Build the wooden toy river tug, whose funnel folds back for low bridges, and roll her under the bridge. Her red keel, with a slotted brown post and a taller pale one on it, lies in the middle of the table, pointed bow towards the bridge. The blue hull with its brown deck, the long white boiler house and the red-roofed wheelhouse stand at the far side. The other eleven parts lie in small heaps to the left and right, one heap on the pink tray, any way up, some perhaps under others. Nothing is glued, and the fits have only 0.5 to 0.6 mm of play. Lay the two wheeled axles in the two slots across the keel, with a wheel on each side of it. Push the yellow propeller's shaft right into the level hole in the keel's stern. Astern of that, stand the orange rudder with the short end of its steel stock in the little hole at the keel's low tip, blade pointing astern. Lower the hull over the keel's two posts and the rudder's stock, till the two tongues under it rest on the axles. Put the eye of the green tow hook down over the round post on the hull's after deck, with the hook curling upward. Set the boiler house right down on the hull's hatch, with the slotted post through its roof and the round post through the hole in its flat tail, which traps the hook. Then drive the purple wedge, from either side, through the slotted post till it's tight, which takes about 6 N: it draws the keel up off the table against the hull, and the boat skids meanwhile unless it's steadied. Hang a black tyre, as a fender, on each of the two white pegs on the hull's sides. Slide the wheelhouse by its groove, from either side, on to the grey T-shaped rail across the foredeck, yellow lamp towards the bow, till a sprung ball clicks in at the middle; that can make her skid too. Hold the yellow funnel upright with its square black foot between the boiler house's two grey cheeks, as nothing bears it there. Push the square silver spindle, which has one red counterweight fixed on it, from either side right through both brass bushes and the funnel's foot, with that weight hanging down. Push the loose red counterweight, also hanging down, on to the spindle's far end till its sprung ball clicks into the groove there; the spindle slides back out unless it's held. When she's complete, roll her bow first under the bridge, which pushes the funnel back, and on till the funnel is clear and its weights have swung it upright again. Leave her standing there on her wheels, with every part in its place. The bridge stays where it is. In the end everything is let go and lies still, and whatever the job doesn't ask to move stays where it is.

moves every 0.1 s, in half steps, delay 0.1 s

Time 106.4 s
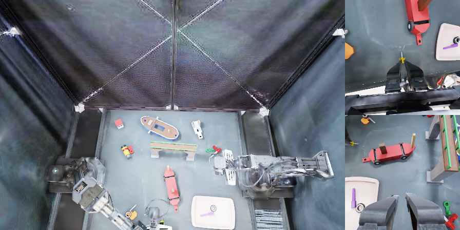C564 R552763305440580500498498400009 L492808249522591535597476500009

R498512496 L493524489
R497510495 L493526489
R498510496 L492524491
R498510496 L491522492
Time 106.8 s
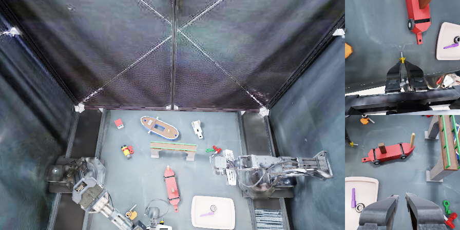C564 R553763305440580500498498400009 L492809248523591534597475501009

R497510497 L489520494
R497506500 L491520492
L491518492
L491518492
